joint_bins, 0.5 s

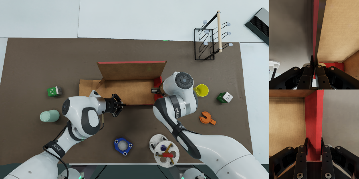R joints 25 19 -4 -113 7 133 15, 566 -162 44, 0 8 -100, 5 -100 -8, 27. L joints -15 9 -19 -130 -63 147 -70, 485 56 66, 5 -63 -78, 100 6 1, 4. Camera 458 11 882, 15 -2 -99, 1 -100 2

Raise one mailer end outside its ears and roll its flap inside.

129 127 126 127 128 128 126 70 128 128 128 128 128 128 128 1
